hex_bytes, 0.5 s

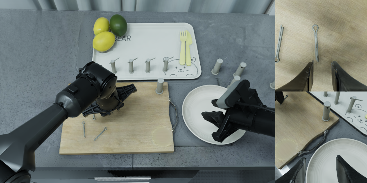R 181 560 278, -55 67 51, 66 -3 75, 37. L -77 655 332, 5 98 17, 88 -13 45, 19. Camera 705, 0 86 51, 100 1 0

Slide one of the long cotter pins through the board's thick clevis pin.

7D07E77E07EB8048119DE7ED81385E84181F7ABCB9
